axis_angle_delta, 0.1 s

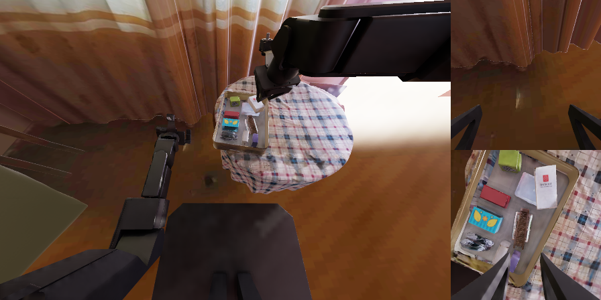R 558 -94 161, 30 8 -95, 28 -96 0, 34. L 616 265 -82, 86 8 -51, 1 -99 -14, 99. Base. Camera 219 28 418, 50 0 -87, 0 -100 0

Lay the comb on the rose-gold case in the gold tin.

done
